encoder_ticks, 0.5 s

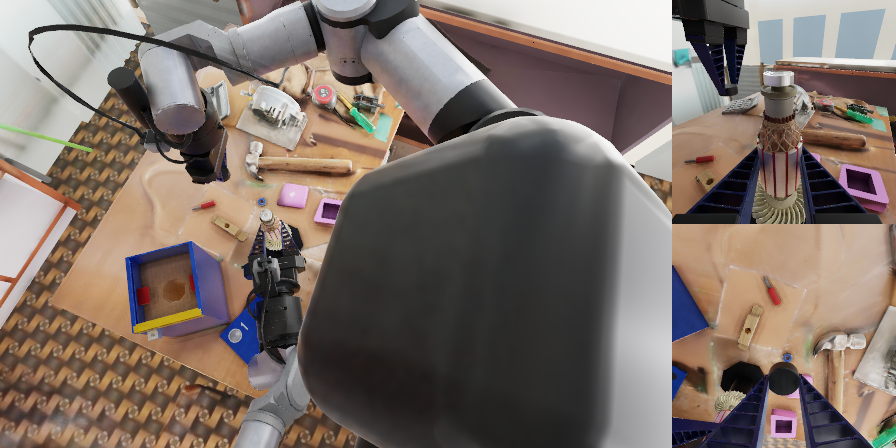R joints -78 -59 67 -77 -86 80 -63, 462 -255 170, 11 2 -99, 17 -98 0, 31. L joints -52 25 -96 -81 -96 38 -58, 330 -184 137, 42 -91 0, -91 -42 1, 38. Camera 131 17 889, 9 -31 -95, -96 -29 0
1163,1381,2807,1171,1074,2954,1329,31,1456,2327,961,1128,961,2484,1392,38

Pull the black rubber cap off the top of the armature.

1226,1450,2838,1258,1118,2866,1298,0,1456,2327,961,1128,961,2484,1392,0
